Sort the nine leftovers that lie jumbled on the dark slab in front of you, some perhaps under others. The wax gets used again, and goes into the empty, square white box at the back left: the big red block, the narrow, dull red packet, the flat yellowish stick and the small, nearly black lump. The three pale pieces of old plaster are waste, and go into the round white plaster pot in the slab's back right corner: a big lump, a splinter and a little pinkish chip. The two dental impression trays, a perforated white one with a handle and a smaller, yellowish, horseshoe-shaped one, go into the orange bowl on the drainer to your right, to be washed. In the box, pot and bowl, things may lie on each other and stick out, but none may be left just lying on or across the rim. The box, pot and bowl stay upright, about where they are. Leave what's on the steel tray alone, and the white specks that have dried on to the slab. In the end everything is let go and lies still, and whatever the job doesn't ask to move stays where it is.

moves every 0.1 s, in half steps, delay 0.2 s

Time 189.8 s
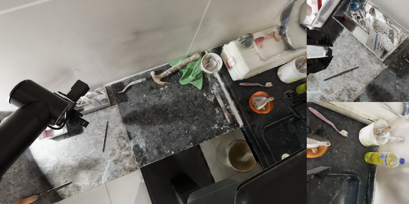C577 R669687297545585527552500414060e679589220 L425699269502600491589494454022e430578217

L308524508533460520490e491540459
L323514483525466520490e495534462
L378506473514478514490e497522473
L450506480506490506490e498510487
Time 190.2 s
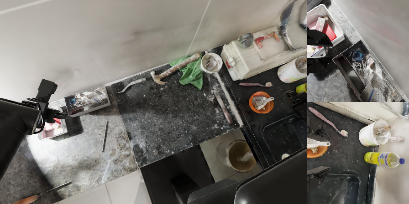C577 R669687297545585527552500414060e679589220 L393703277490598515596513477022e428585211

L490504492
hold
hold
hold
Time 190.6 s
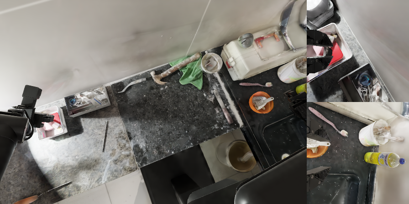C577 R669687297545585527552500414060e679589220 L382703274484597519597519485022e428587208

L501508498
L501512498
L501514498
L502514501
L502512501
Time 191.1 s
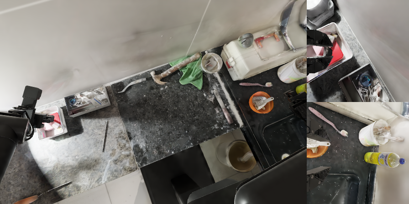C577 R669687297545585527552500414060e679589220 L382705274484597519597519485022e428588208

L502512501
L501512503
L501508503
L502508501
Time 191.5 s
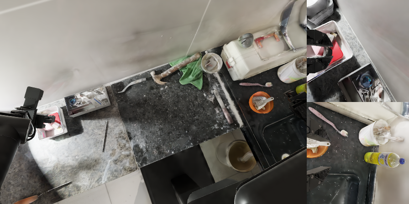C577 R669687297545585527552500414060e679589220 L382707274484597519597519485022e429589209

L501508503
L501510503
L503512503
L504512501
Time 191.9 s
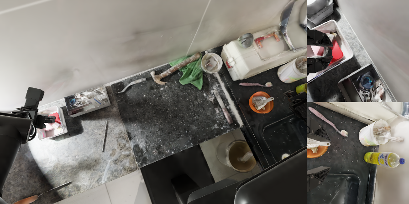C577 R669687297545585527552500414060e679589220 L382708274484597519597519485022e429590210

L504510501
L503508503
L502504505500500500514
L503502503501500498514
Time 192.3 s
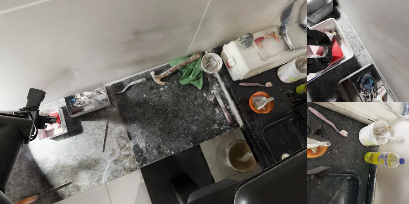C577 R669687297545585527552500414060e679589220 L382710273484597519597519485022e430591211

L503500503501500498512
L501500503500500500505
hold
hold
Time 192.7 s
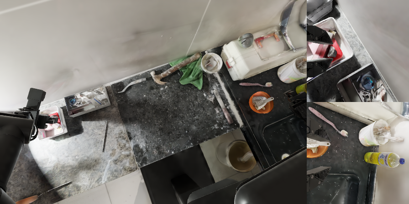C577 R669687297545585527552500414060e679589220 L382711274484597519597518485034e430592211

hold
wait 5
L501488498
L501476496
L499468497
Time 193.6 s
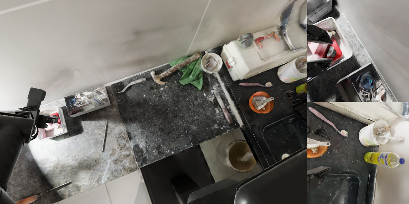C577 R669687297545585527552500414060e679589220 L382711274485597519597518485035e430591211

L497468497
L497476497
L497478490500500500525
L500476483500500500525
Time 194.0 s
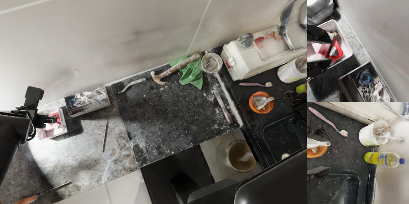C577 R669687297545585527552500414060e679589220 L383705274485597519597518485035e428588208

L502474482500500500518
L502474482500500500506
L502474482
L502474482
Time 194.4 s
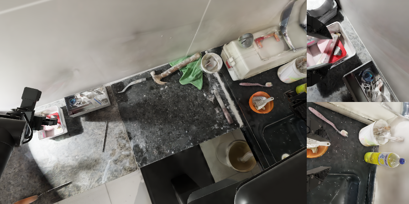C577 R669687297545585527552500414060e679589220 L384701271485597518597518484059e427585204

L500482487
L498492495
L497498497
L498500495
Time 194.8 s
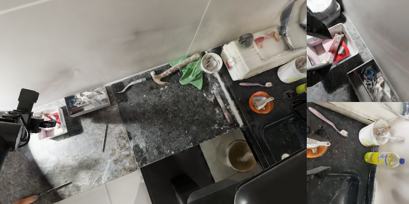C577 R669687297545585527552500414060e679589220 L385697269485597519597518484059e426583199

L498500495
L498500495
hold
hold
hold
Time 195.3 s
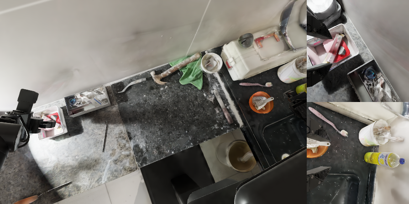C577 R669687297545585527552500414060e679589220 L384697268485597519597518484059e426582199

hold
hold
hold
hold
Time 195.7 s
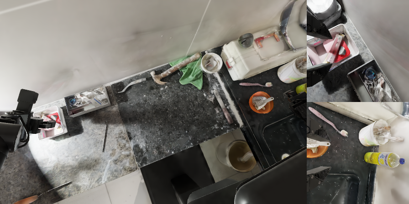C577 R669687297545585527552500414060e679589220 L384697268485597519597518484059e426582199

hold
hold
hold
hold
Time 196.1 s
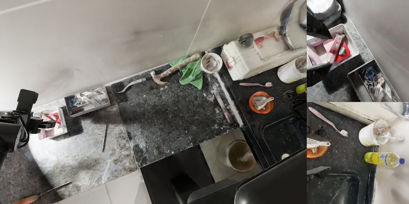C577 R669687297545585527552500414060e679589220 L384697268485597519597518484059e426582199

hold
hold
hold
hold
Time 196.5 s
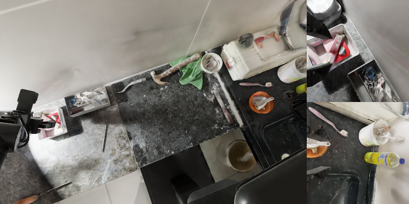C577 R669687297545585527552500414060e679589220 L384697268485597519597518484059e426582199

done
